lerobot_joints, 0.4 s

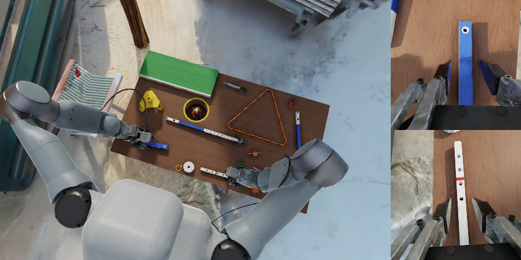R joints -141 -61 29 107 57 24 5, 262 -188 189, -1 51 -86, 100 2 0, 34. L joints 144 38 -48 -106 -52 -3 9, 303 195 190, 6 -49 -87, -99 -12 0, 41. Camera 115 -83 1541, 23 7 -97, 30 -95 0
{"right_j1.pos": -141.5, "right_j2.pos": -61.0, "right_j3.pos": 28.7, "right_j4.pos": 107.0, "right_j5.pos": 57.4, "right_j6.pos": 24.3, "right_j7.pos": 5.1, "right_grip.pos": 33, "left_j1.pos": 143.6, "left_j2.pos": 37.8, "left_j3.pos": -48.5, "left_j4.pos": -105.8, "left_j5.pos": -51.5, "left_j6.pos": -3.1, "left_j7.pos": 8.5, "left_grip.pos": 41}

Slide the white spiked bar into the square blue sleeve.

{"right_j1.pos": -142.9, "right_j2.pos": -61.2, "right_j3.pos": 29.7, "right_j4.pos": 106.3, "right_j5.pos": 57.7, "right_j6.pos": 23.7, "right_j7.pos": 5.5, "right_grip.pos": 34, "left_j1.pos": 145.4, "left_j2.pos": 38.7, "left_j3.pos": -49.4, "left_j4.pos": -105.0, "left_j5.pos": -52.0, "left_j6.pos": -3.5, "left_j7.pos": 7.7, "left_grip.pos": 41}
